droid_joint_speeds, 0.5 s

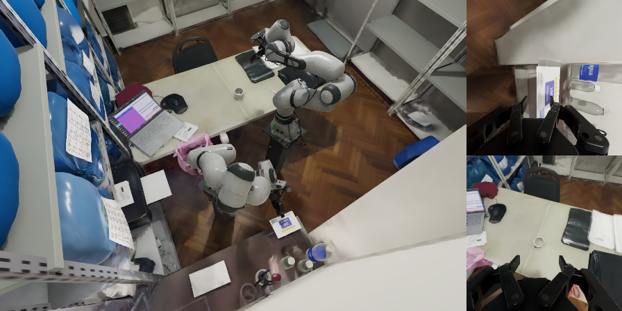R joints -1 -65 -10 -163 -6 126 -7, 344 -373 389, 47 1 -88, 2 -100 -1, 89. L joints -32 -49 -122 -154 -133 95 61, -435 179 13, -77 29 -57, -54 20 82, 55. Camera -511 654 1440, 35 -34 -87, -69 -72 0

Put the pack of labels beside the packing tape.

[0.00, 0.00, 0.00, 0.00, 0.00, 0.00, 0.00, 0.00, -0.08, -0.01, -0.03, 0.09, -0.08, 0.10, -0.10, 0.38]
